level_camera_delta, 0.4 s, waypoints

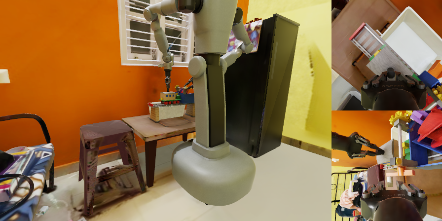R 178 141 1400, -82 53 -19, 48 83 27, 33. L 23 170 1451, 2 100 -3, 25 3 97, 20. Camera 450, 0 25 97, 100 -1 0

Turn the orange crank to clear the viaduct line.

R500500500500500500467 L500500500500500500480
